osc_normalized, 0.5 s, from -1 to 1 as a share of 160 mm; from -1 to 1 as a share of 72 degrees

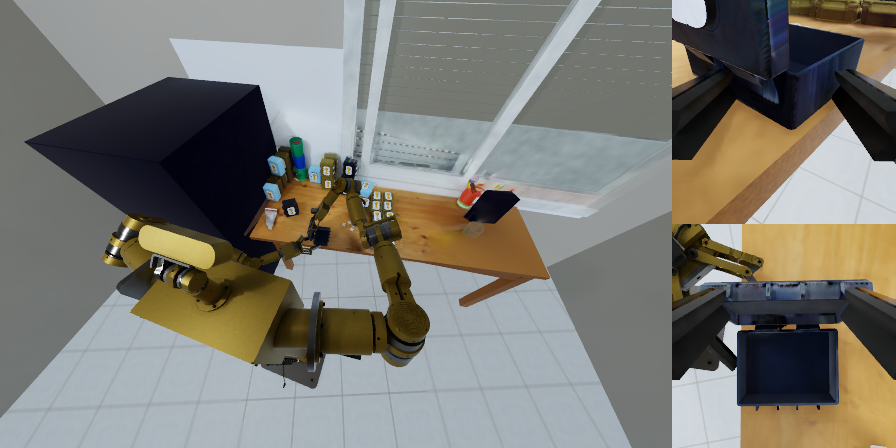R 494 26 134, -6 43 -90, 99 16 1, 75. L 463 -6 20, 74 -64 -22, -65 -76 0, 67. Camera -88 -302 1031, 57 17 -80, 30 -95 0

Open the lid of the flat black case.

[0.000, 0.001, 0.000, 0.001, 0.001, -0.002, -0.59, 0.000, 0.000, 0.000, 0.001, -0.001, -0.001, -0.79]
